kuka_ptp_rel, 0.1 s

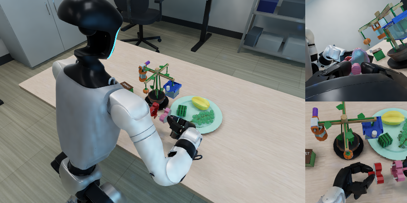R joints -10 -46 -1 -10 47 40 19, 216 -118 113, 3 98 21, 84 9 -53, 13, tips -33 75 131, -33 95 124, -59 42 53. L joints -6 1 -15 -31 -29 58 22, 205 -21 111, 26 -94 20, 81 10 -58, 13, tips 23 74 117, 24 95 119, 54 44 49. Camera -220 -413 694, 55 48 -68, 66 -75 0

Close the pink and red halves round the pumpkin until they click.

R: PTP_REL {A1 0.03, A2 0.00, A3 0.03, A4 0.02, A5 0.07, A6 0.00, A7 -0.07}
R: GRIP(0.0)
L: PTP_REL {A1 -0.31, A2 2.32, A3 4.15, A4 -1.36, A5 -2.89, A6 3.38, A7 -1.93}
L: GRIP(0.0)
